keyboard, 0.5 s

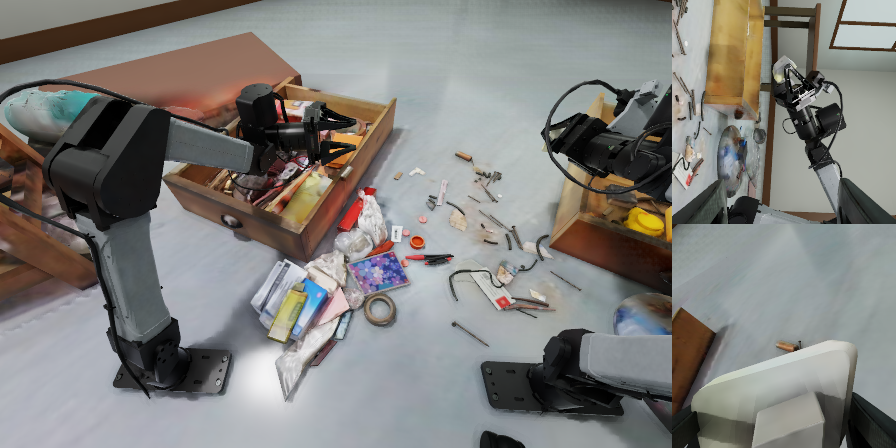R 423 340 458, -5 40 92, 87 47 -16, 66. L 12 336 493, 100 2 0, 1 -100 6, 55. Camera 555, -4 79 61, 100 5 0

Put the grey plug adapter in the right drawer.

R> d128 f8 s17 k17 e12 l5 x41 L> x1
